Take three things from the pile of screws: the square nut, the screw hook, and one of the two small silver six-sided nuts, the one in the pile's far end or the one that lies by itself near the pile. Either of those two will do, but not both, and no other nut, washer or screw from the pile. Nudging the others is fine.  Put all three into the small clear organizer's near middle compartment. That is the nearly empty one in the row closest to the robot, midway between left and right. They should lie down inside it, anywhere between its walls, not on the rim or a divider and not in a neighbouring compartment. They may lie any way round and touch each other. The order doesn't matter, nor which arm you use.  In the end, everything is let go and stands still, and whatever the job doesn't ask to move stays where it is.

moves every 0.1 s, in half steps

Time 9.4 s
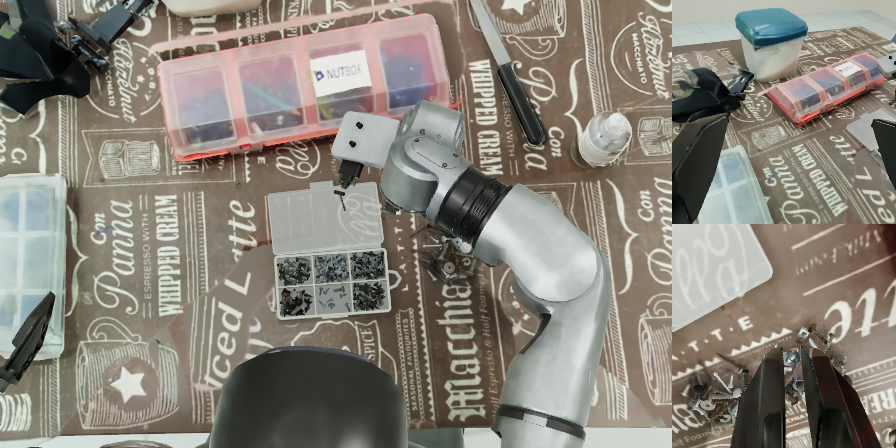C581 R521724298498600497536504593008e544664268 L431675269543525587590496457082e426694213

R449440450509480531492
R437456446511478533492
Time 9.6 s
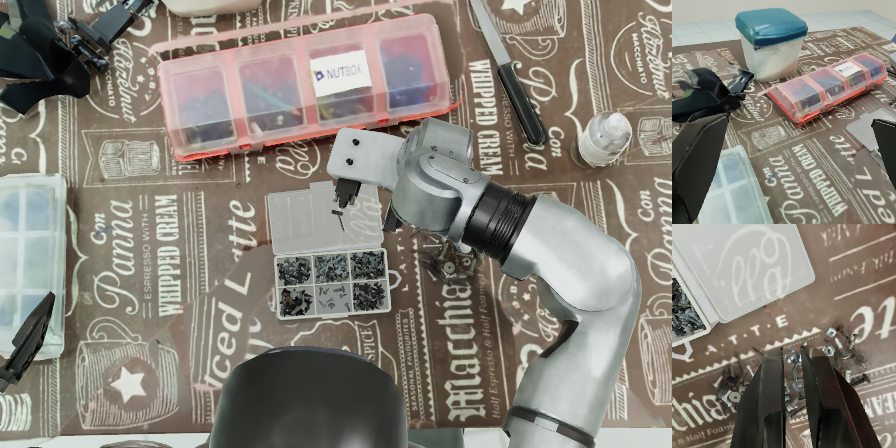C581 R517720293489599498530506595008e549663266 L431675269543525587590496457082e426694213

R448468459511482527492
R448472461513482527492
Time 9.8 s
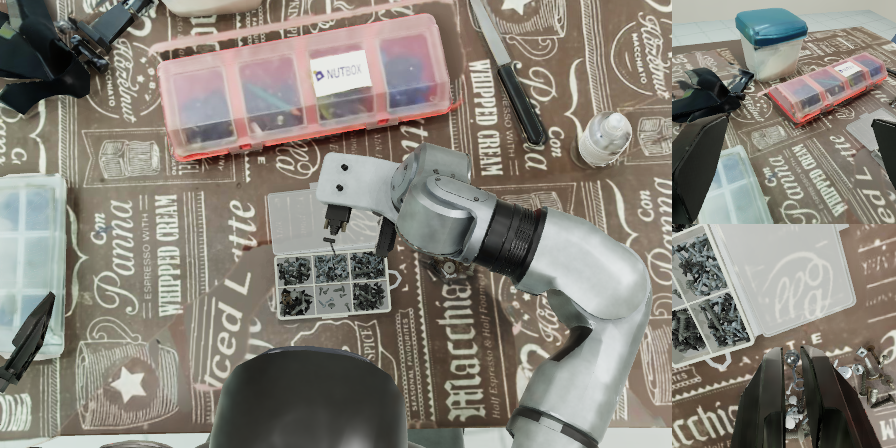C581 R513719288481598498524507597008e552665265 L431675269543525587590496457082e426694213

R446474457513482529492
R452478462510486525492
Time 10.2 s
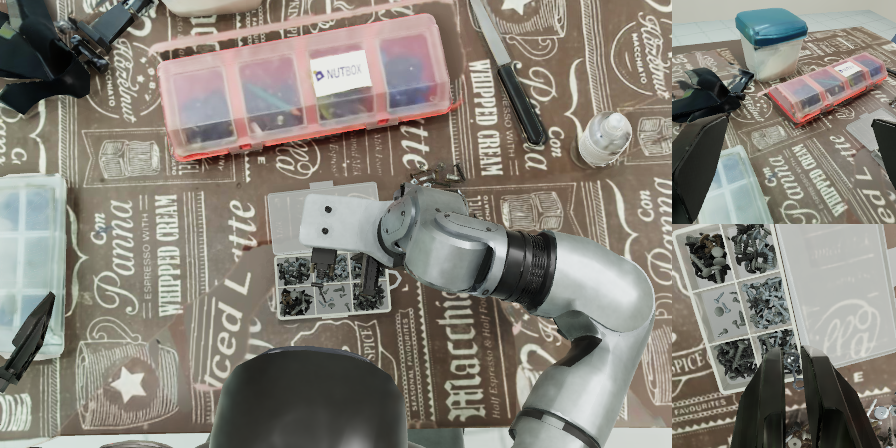C581 R505718278466594498514507599008e555671262 L431675269543525587590496457082e426694213

R454486462512484525492e513514489
R459494472512488521492e507506493
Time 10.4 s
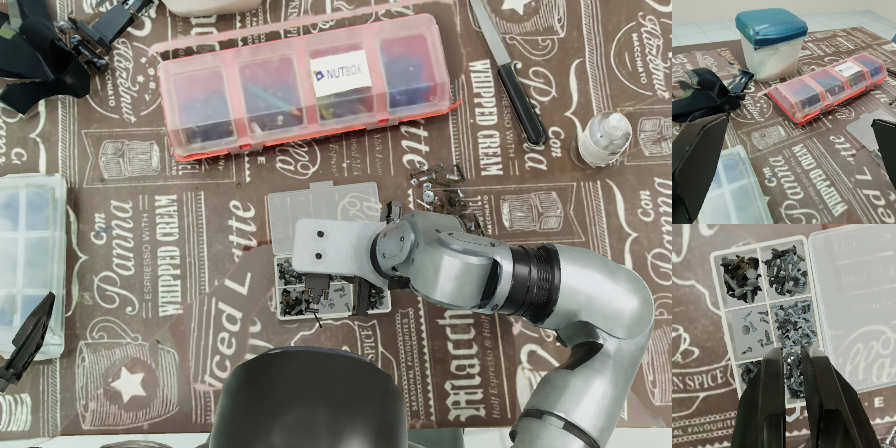C581 R501717275460592499509505599008e556674261 L431675269543525587590496457082e426694213

R465506473508490517492
R469514473505492514492
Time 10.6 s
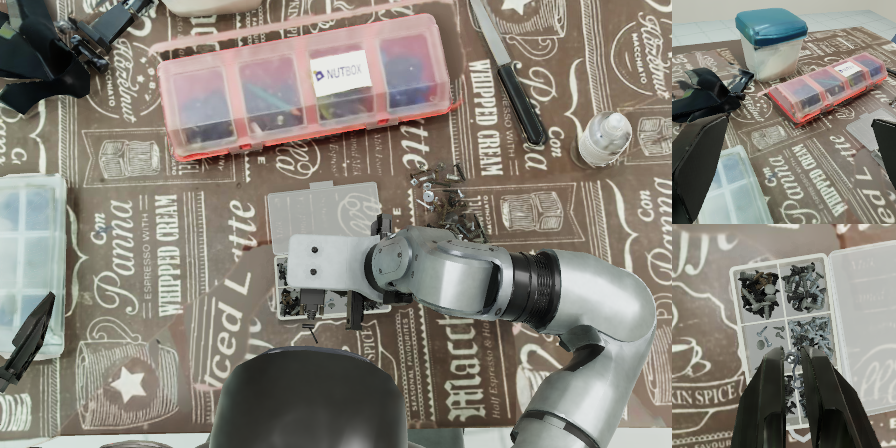C581 R499719272456590499506505600008e556675260 L431675269543525587590496457082e426694213

R474510480507494511492
R479508486507496509492
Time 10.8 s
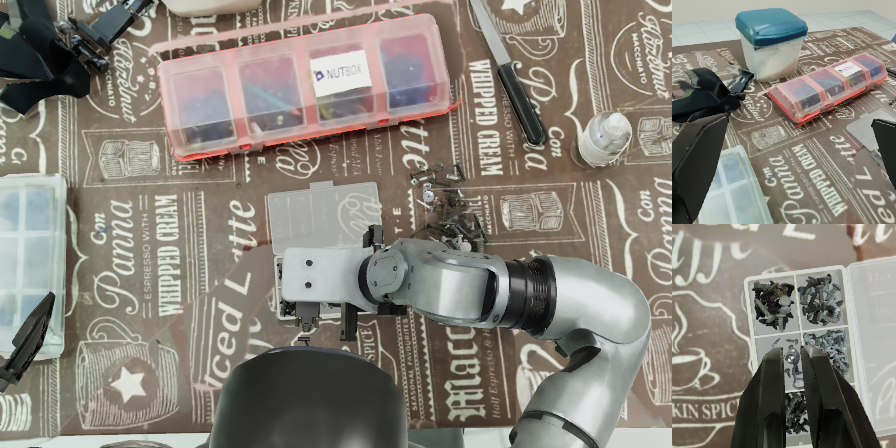C581 R497721269453588498504504600008e556677260 L431675269543525587590496457082e426694213

R485504493507496507492
R492504501506498503492e504492502
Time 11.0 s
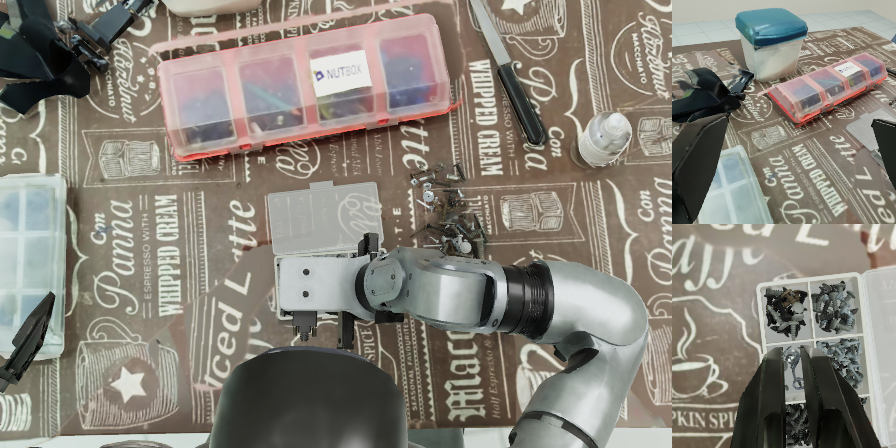C581 R496721268452588498503504600008e556678259 L431675269543525587590496457082e426694213

R497506506506500501492e504488502
R499510506
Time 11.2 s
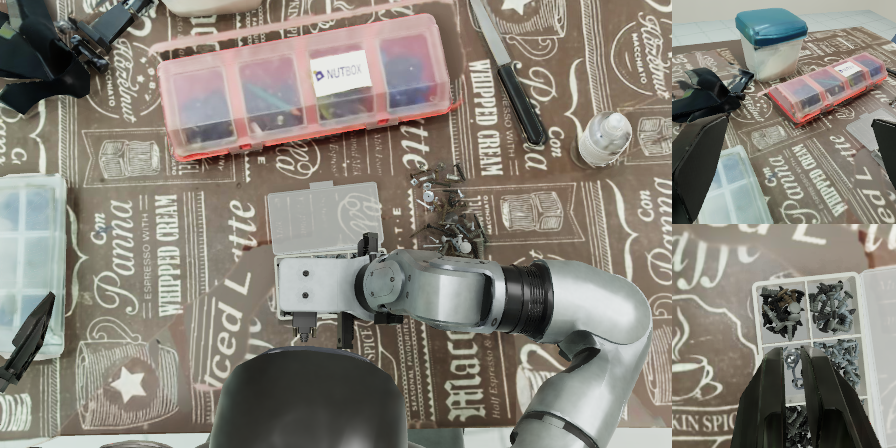C581 R495722268452588499503503600008e556677259 L431675269543525587590496457082e426694213

R496512504
R499512508
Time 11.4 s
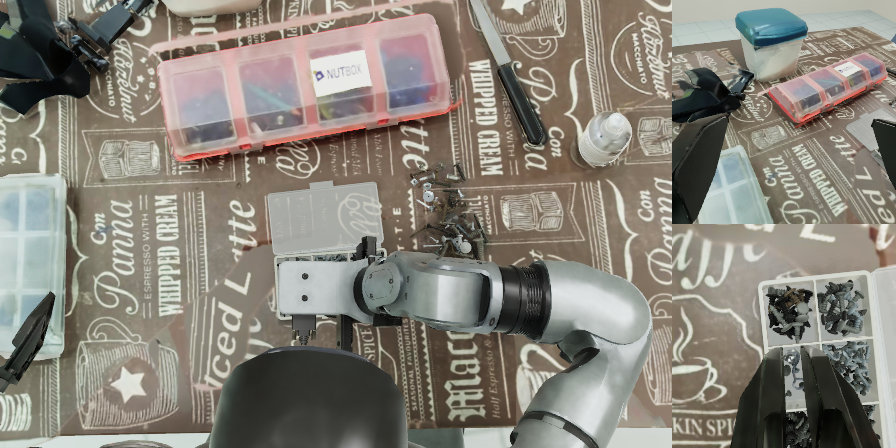C581 R495724267452588498502504600008e556678259 L431675269543525587590496457082e426694213

R499508512
R499502510
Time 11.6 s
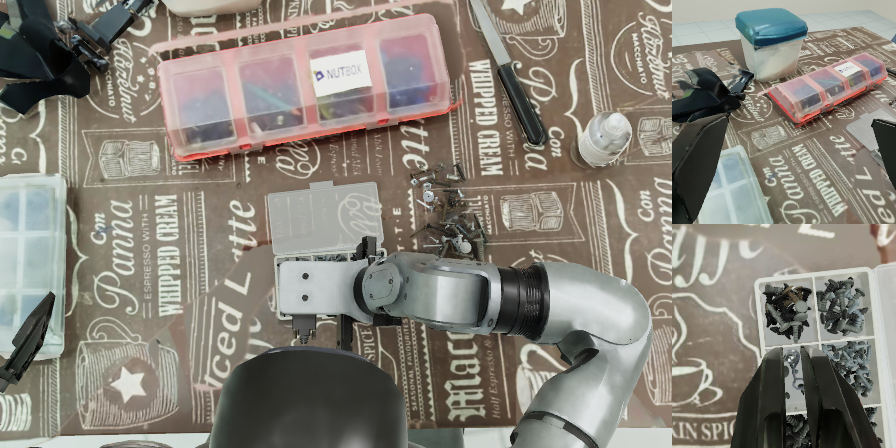C581 R495725268452588498503504600008e557678259 L431675269543525587590496457082e426694213

R499498510
R499496508
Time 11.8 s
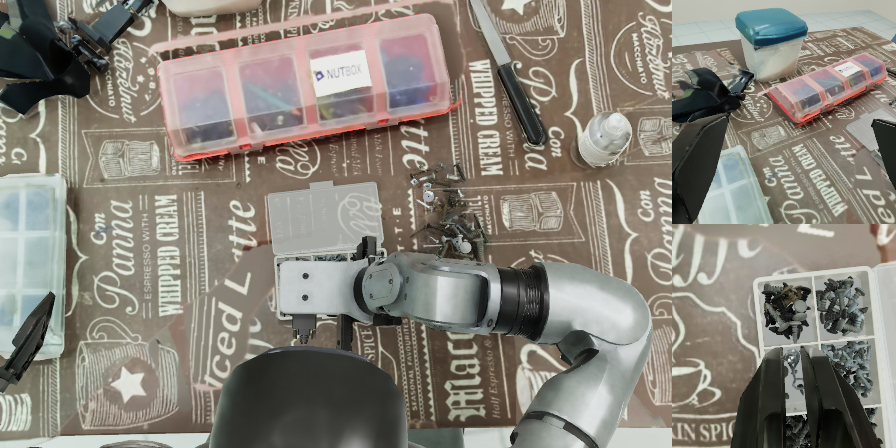C581 R495725268452588498503503600008e557678259 L431675269543525587590496457082e426694213

R499496510
R499496510
R499496510
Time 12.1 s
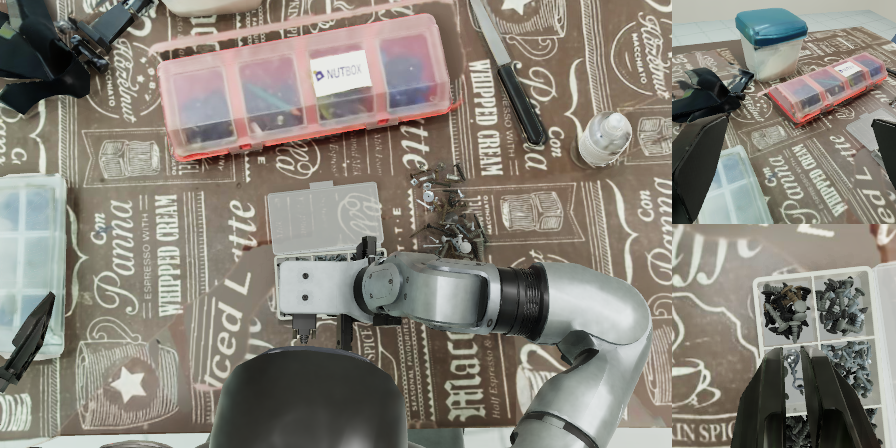C581 R495725268452588498503504600008e557678259 L431675269543525587590496457082e426694213

R499494508
R499494508
R499494508
R499494508
R499494508
R499494508
R499494508
R505496510
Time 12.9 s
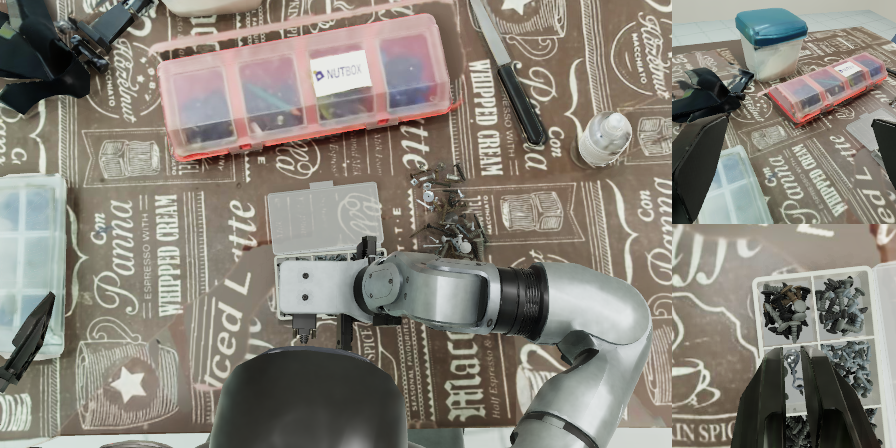C581 R496725268452588498503504600008e557678259 L431675269543525587590496457082e426694213

R509500509
R507500509
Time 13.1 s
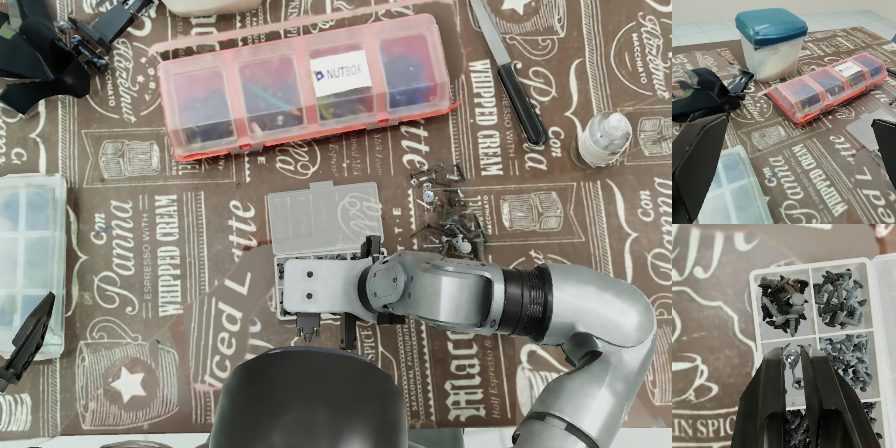C581 R497726268452588498503504600008e558678258 L431675269543525587590496457082e426694213

R503498508
R501494508
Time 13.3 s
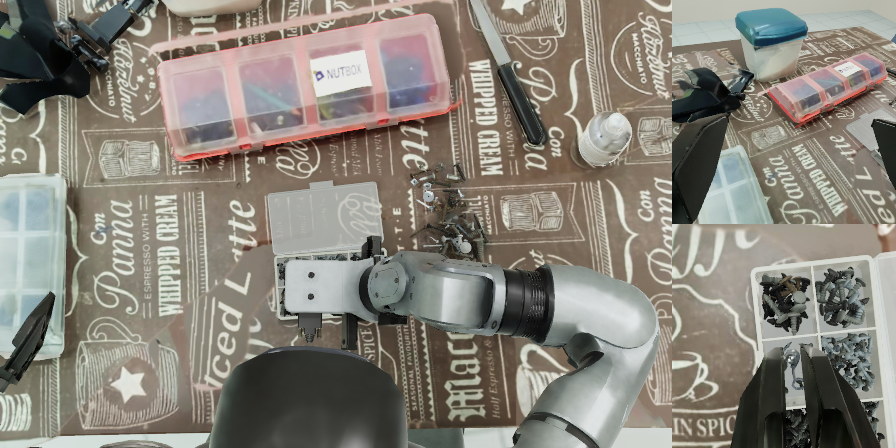C581 R497726268452588498503504600008e558678258 L431675269543525587590496457082e426694213

R501494510
R499494510
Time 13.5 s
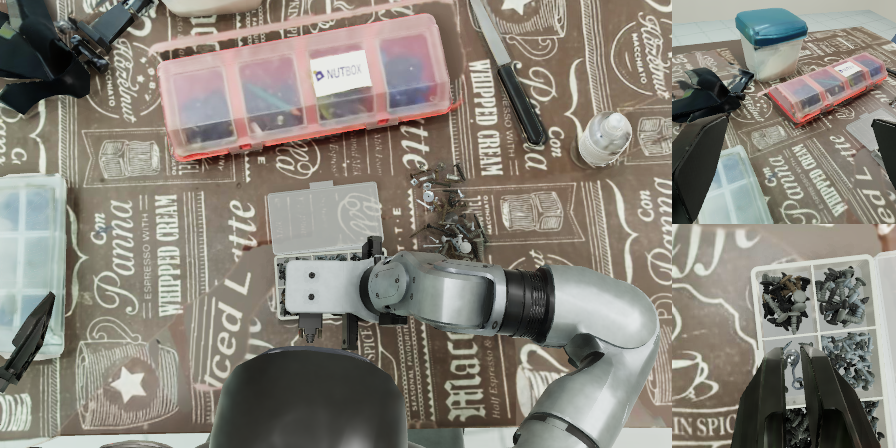C581 R497726268452588498503504600008e558678258 L431675269543525587590496457082e426694213

R499494510
R499494510
R499496510
R499494510
R499494508
R499496508
R499494508
R499494508
R499496508
R499494508504500502514
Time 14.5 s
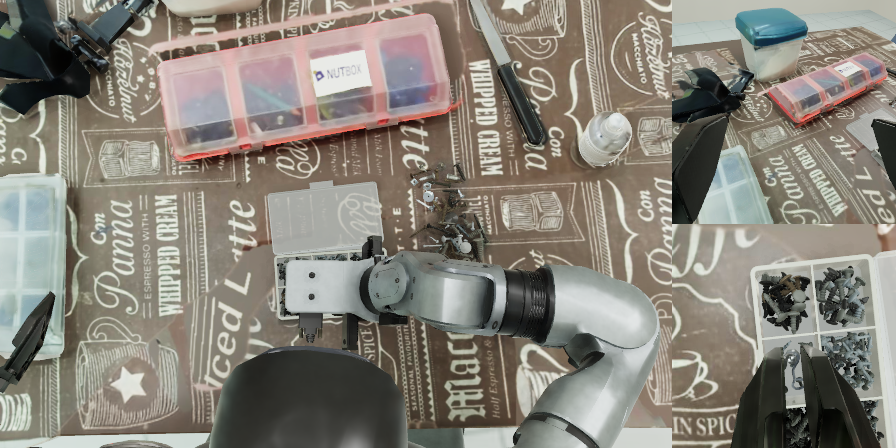C581 R497726268452588498503504600009e558678258 L431675269543525587590496457082e426694213

R499494508504500502506
R499492508
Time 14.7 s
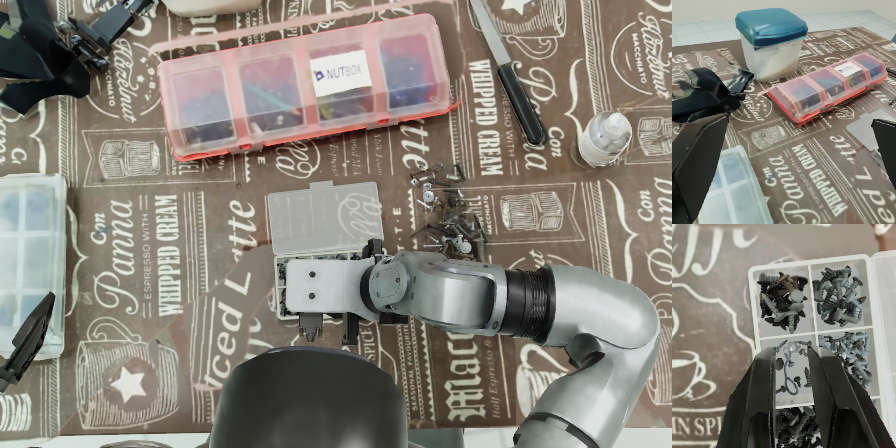C581 R497726268452587499503503600015e558678258 L431675269543525587590496457082e426694213

R499490506
R499472506
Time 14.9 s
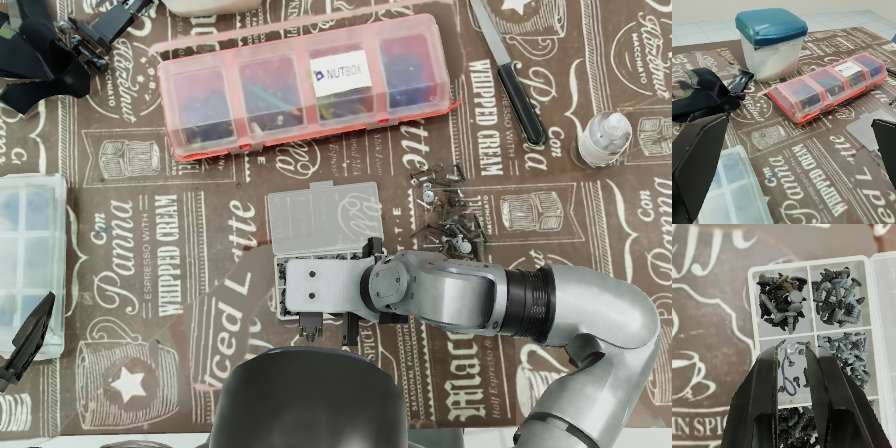C581 R497725269451587499503503600014e558677258 L431675269543525587590496457082e426694213

R499456506
R507452513504488498500
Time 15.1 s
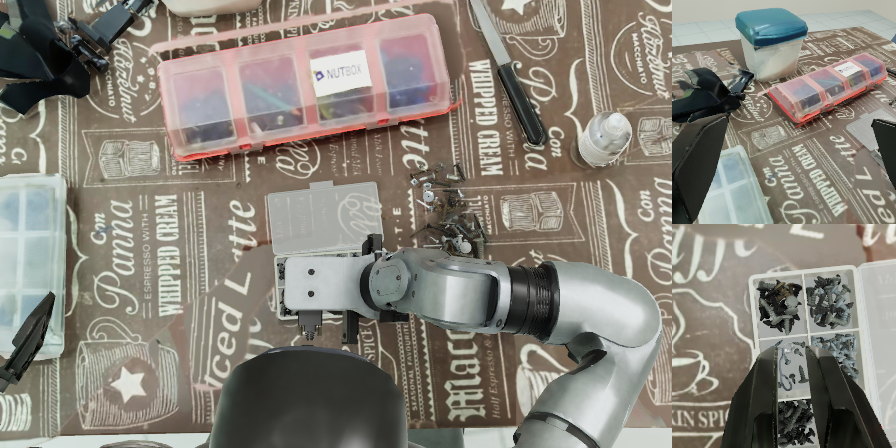C581 R497721269452588499502502600014e558675259 L431675269543525587590496457082e426694213

R516456523507476493500
R523470532511466489500
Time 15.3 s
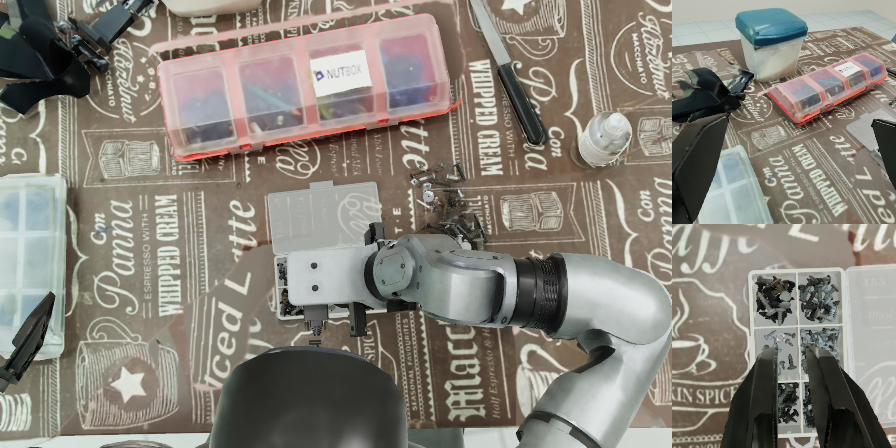C581 R499717271454589497493500600014e559670260 L431675269543525587590496457082e426694213

R525484536513462489500
R526494538513460489500
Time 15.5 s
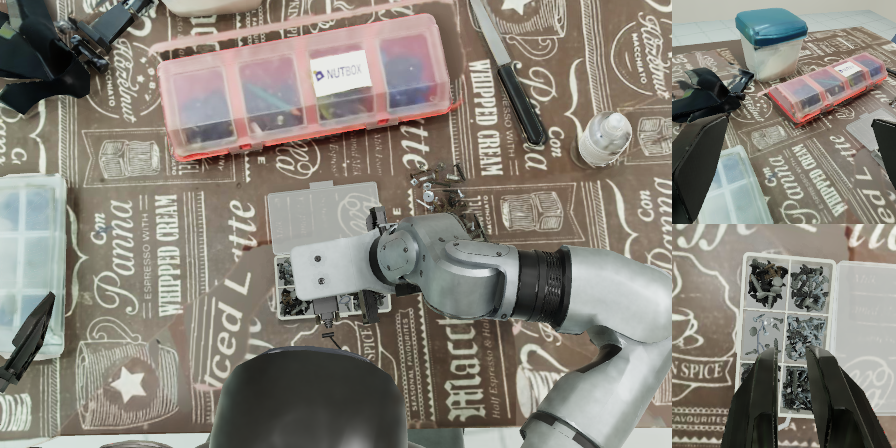C581 R501716274458590494482498598014e559665261 L431675269543525587590496457082e426694213

R526496538513458487500
R526496540513458487500
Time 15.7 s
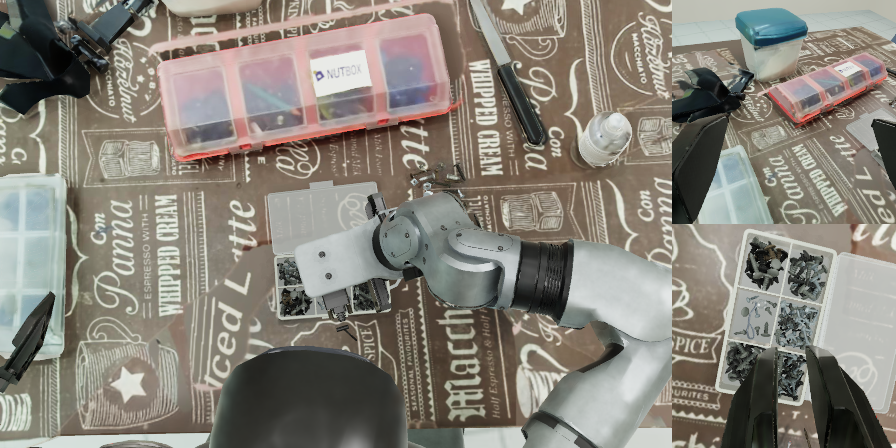C581 R503716276462592491469496595014e559663261 L431675269543525587590496457082e426694213

R528496544513460487500
R530498543515460489500
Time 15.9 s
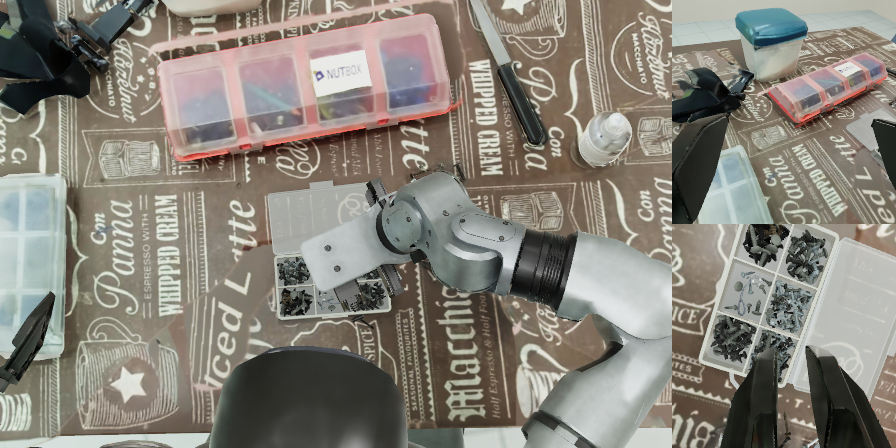C581 R505716279467594489457495590014e559661261 L431675269543525587590496457082e426694213

R530498543515460489500
R528498544515458487500
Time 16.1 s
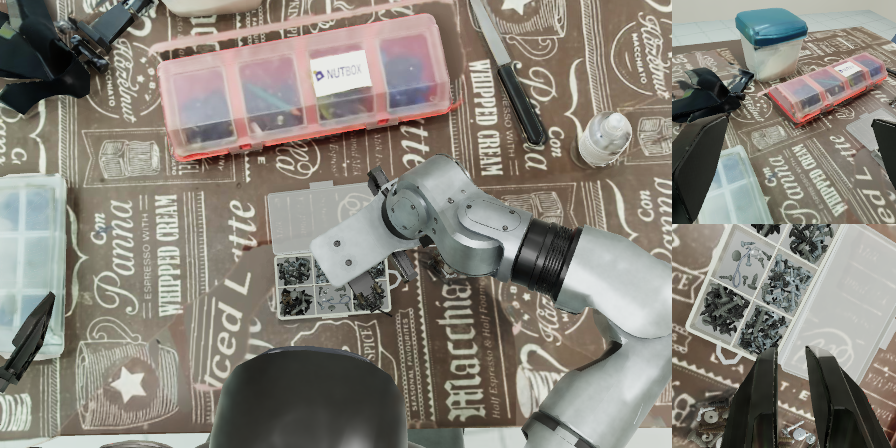C581 R508717282472595488446494584014e558661261 L431675269543525587590496457082e426694213

R526498546515458487500
R526498546515458487500
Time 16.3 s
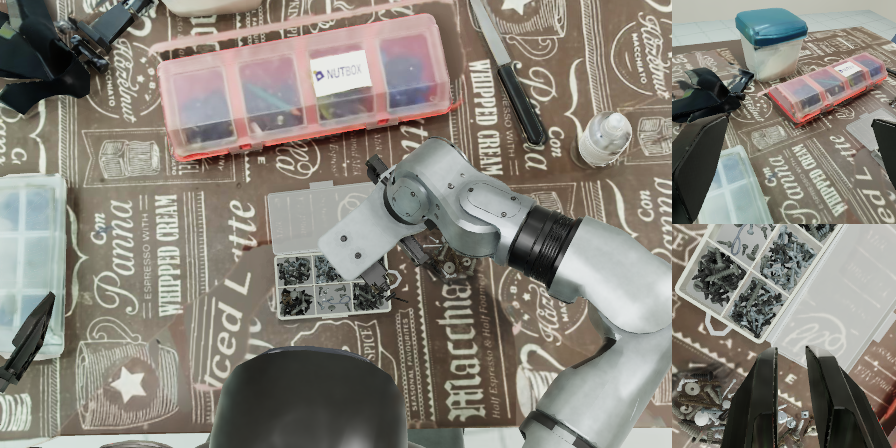C581 R510717285477597488435494576014e557661262 L431675269543525587590496457082e426694213

R528500546515458489500
R528500544515458489500
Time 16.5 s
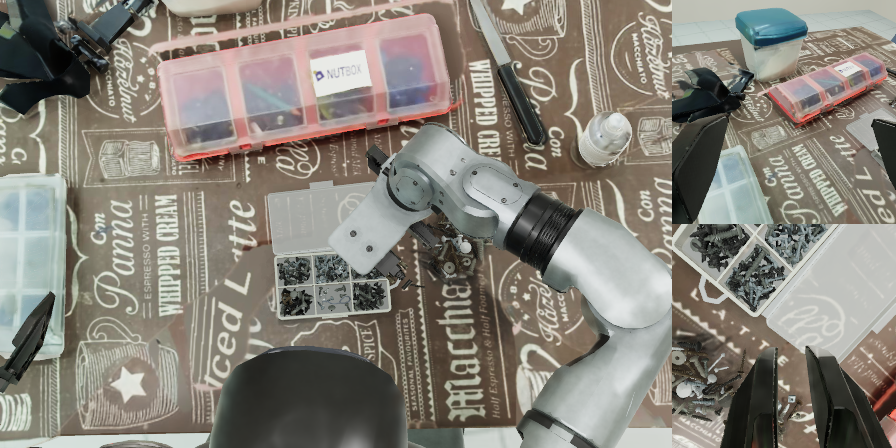C581 R512718288482598488426494567014e556661263 L431675269543525587590496457082e426694213

R528500544515460489500
R528500544515460487500
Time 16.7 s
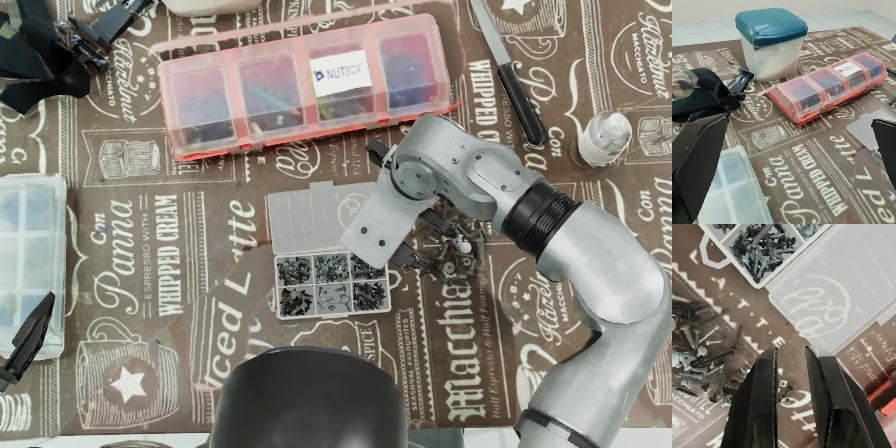C581 R514719291487599490418495556014e554661264 L431675269543525587590496457082e426694213

R528502546515460487500
R528504542513460489500
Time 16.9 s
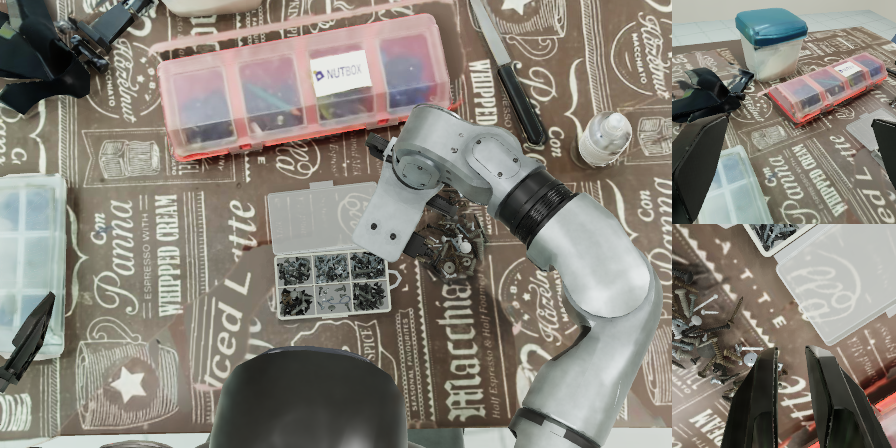C581 R517720294492599492411497545014e552662265 L431675269543525587590496457082e426694213

R526504538513466491500
R521502530511474493500
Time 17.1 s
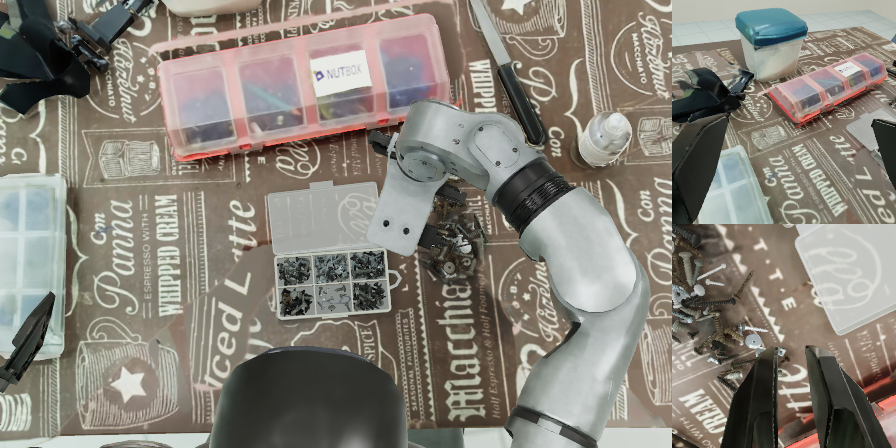C581 R519721297496600494407499536014e550663266 L431675269543525587590496457082e426694213

R514504525509480493500
R508504521508486495500
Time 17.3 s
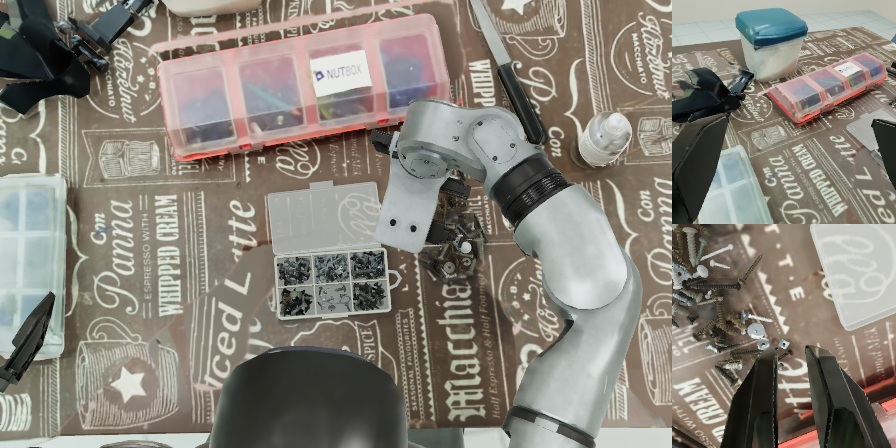C581 R520722298499600495405500530014e548663267 L431675269543525587590496457082e426694213

R508504519506488497500
R508502517506490497500
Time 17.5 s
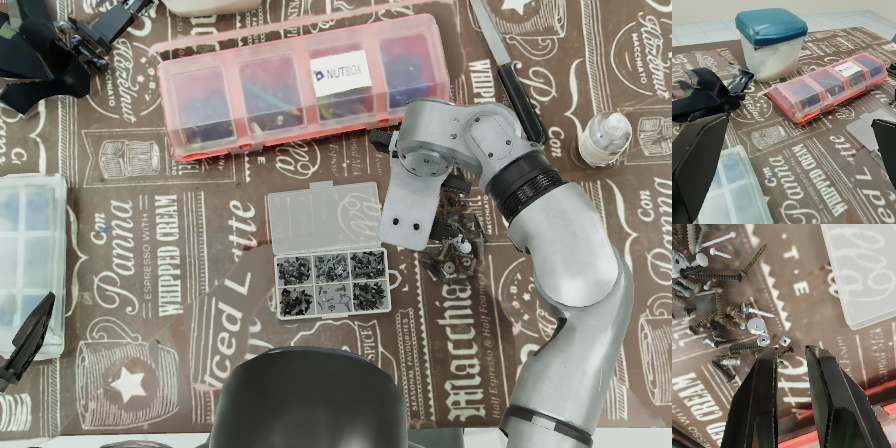C581 R520724299500600496404501526014e547664267 L431675269543525587590496457082e426694213

R507502515506490497500
R505504516506490497500
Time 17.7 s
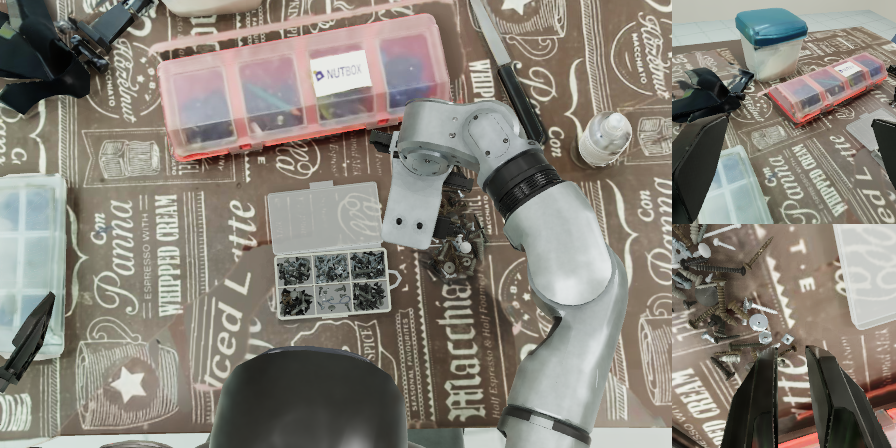C581 R521725300501600497403502523014e546664267 L431675269543525587590496457082e426694213

R505500514506492499500
R503496512
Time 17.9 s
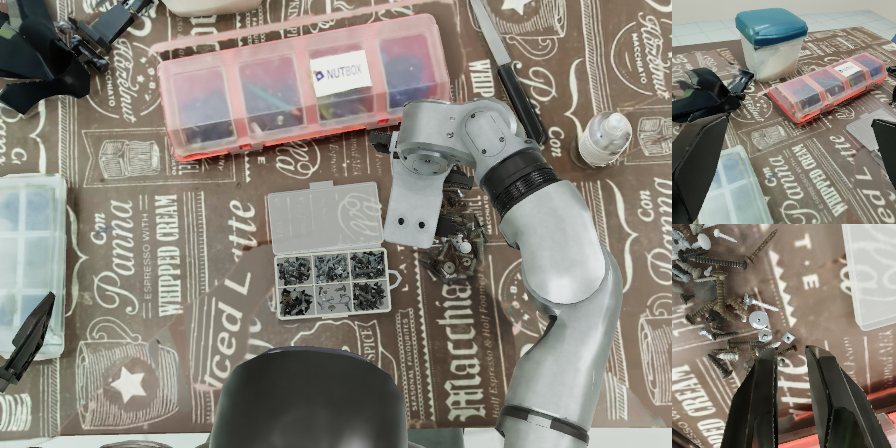C581 R521725300502600498402502520014e545665268 L431675269543525587590496457082e426694213

R503492510
R501492508
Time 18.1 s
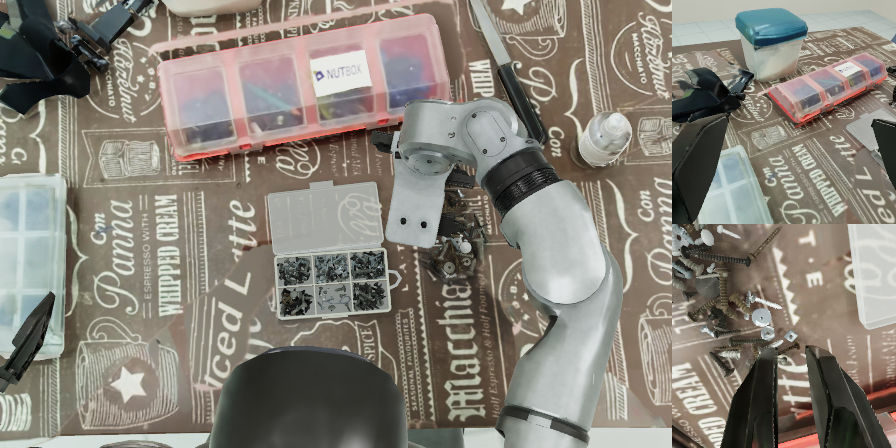C581 R522725300502600498402502520014e545664268 L431675269543525587590496457082e426694213

R499492508
R499492508
R499492508
R499492508
R501492508
R501492508
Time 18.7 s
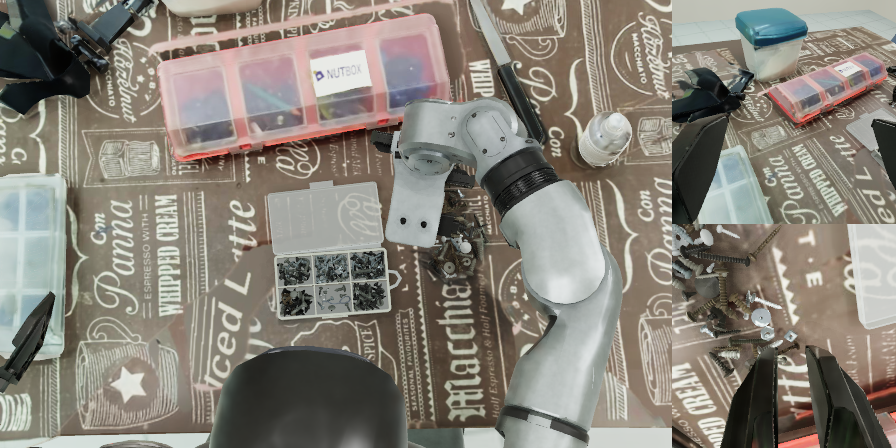C581 R521725300502600498402502520014e545665268 L431675269543525587590496457082e426694213

R499492506
R499492508
R499492508
R501492508
R501492508
R501492508
R499502508
R499512508504504500500
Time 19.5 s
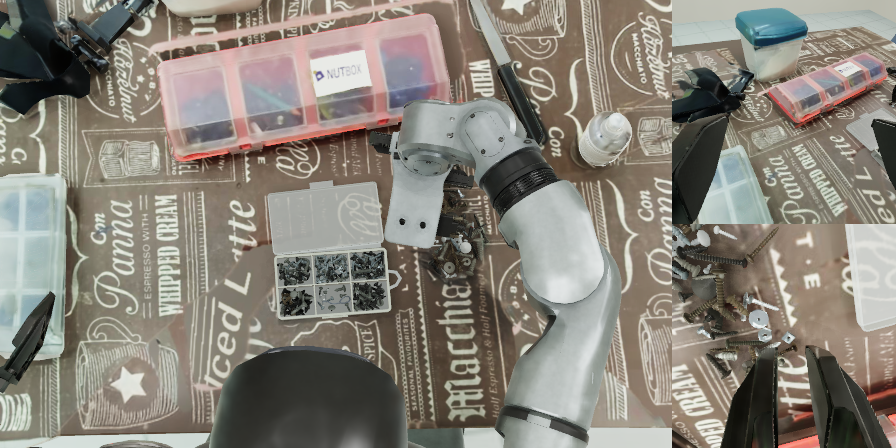C581 R521726300502600498402502519014e545665268 L431675269543525587590496457082e426694213

R501514510506504499500
R503512510506504499500
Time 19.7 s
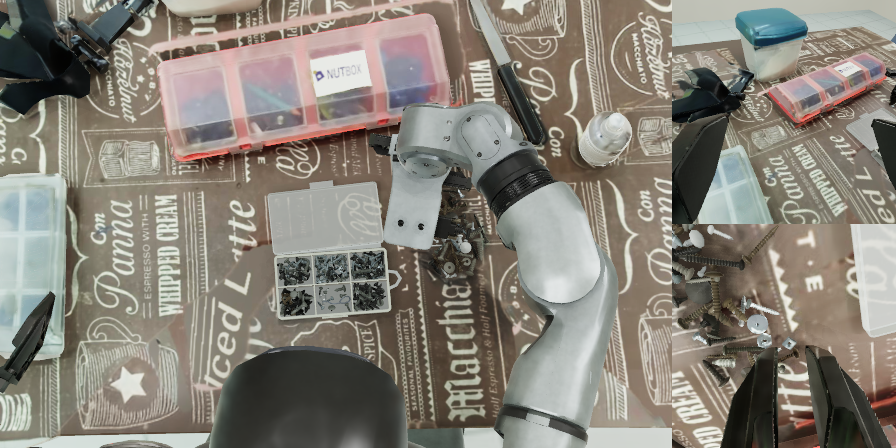C581 R521728300502600499402502521014e545666268 L431675269543525587590496457082e426694213

R501510508
R501510506
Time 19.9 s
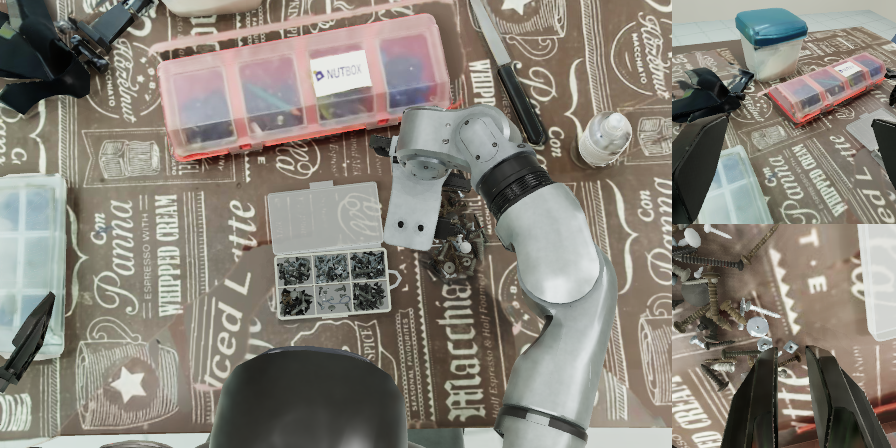C581 R521729300502600499402502520014e545666267 L431675269543525587590496457082e426694213

R499510506
R500506504500502502500
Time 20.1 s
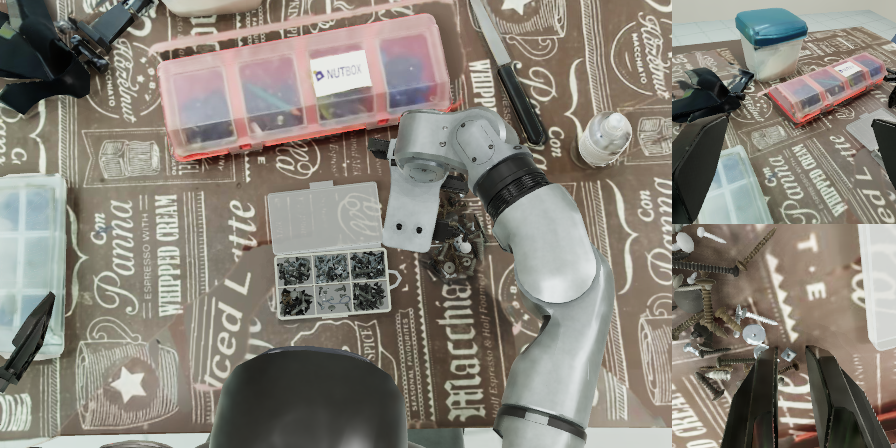C581 R521730300502600499402502520014e544667268 L431675269543525587590496457082e426694213

R502504502
hold
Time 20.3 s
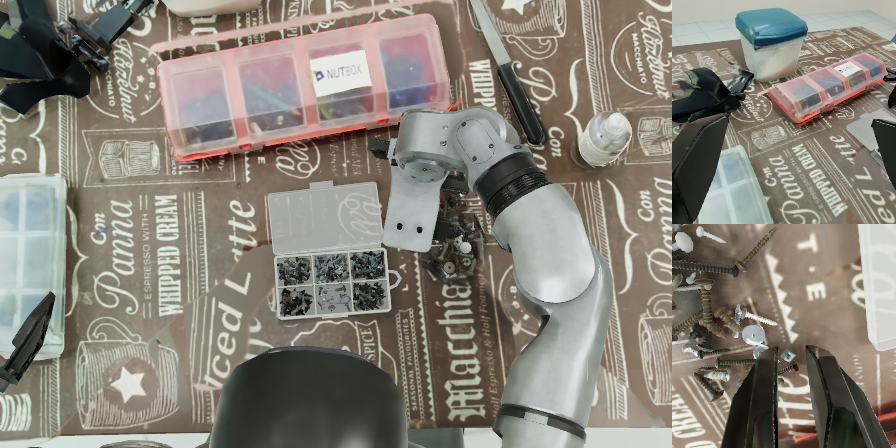C581 R521731300501600499402502520014e544667268 L431675269543525587590496457082e426694213

hold
R502502502
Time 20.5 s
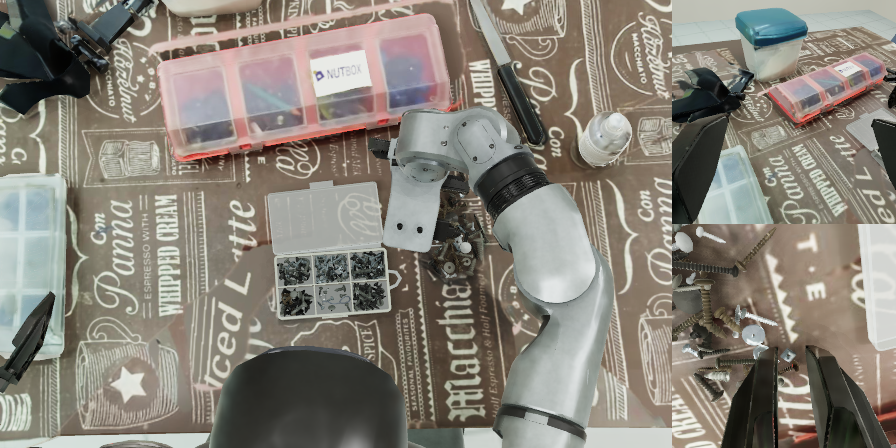C581 R521731300501600499402501520014e544667268 L431675269543525587590496457082e426694213

R502502504
hold
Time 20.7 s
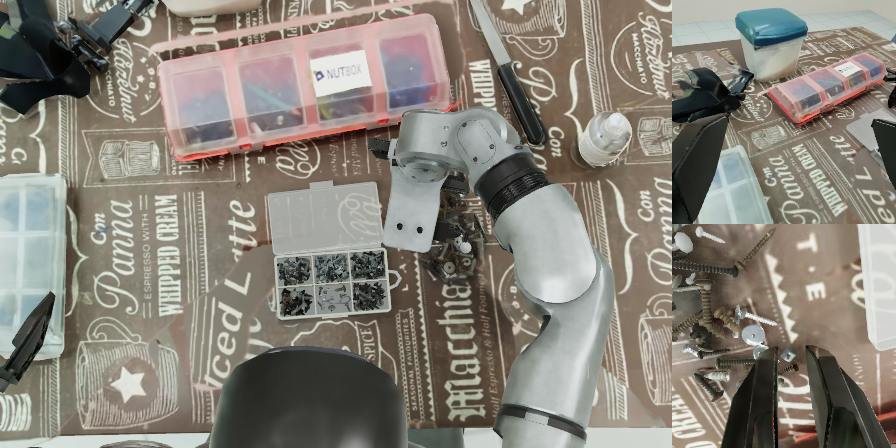C581 R521731300501600499402501520014e545667267 L431675269543525587590496457082e426694213

hold
hold
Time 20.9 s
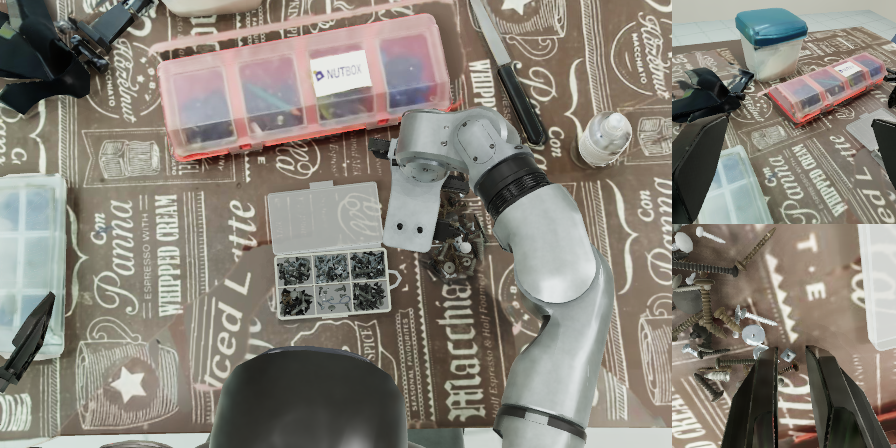C581 R521731300501600499402501520014e544667267 L431675269543525587590496457082e426694213

hold
R502502502500500500486
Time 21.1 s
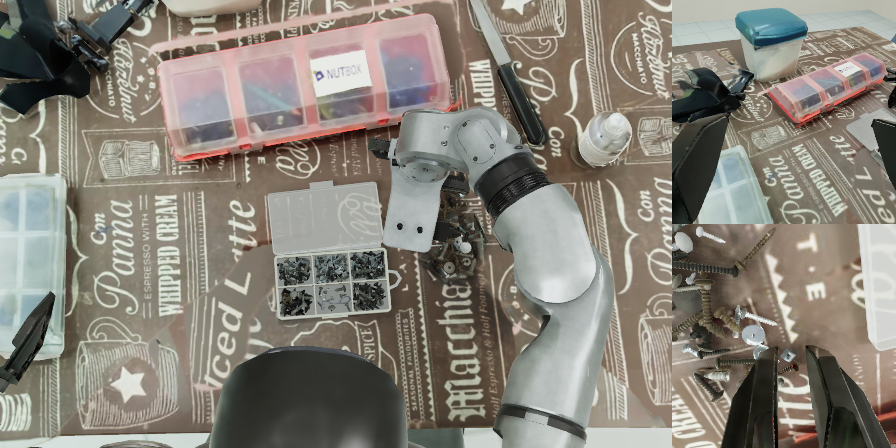C581 R521731300501600499402501520011e544667268 L431675269543525587590496457082e426694213

R502502502500500500486
R500502500500500500493
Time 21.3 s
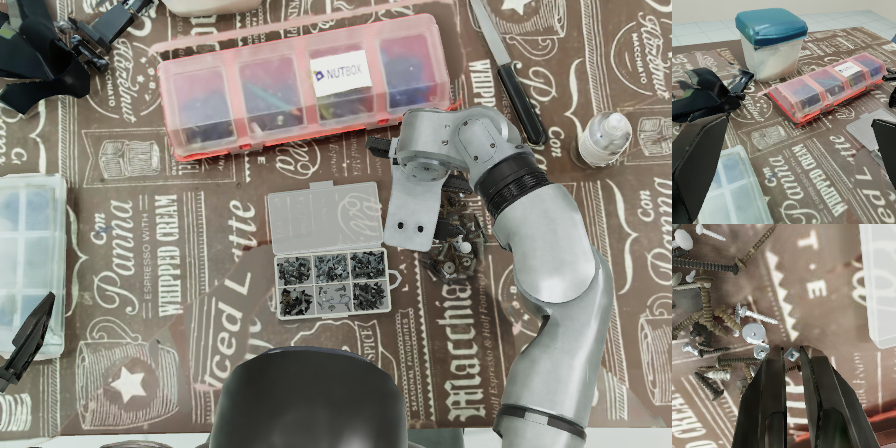C581 R521731300501600499402501520008e544667268 L431675269543525587590496457082e426694213

R500502500500500500493
R500502500500500500493
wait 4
R500482504
R499464508
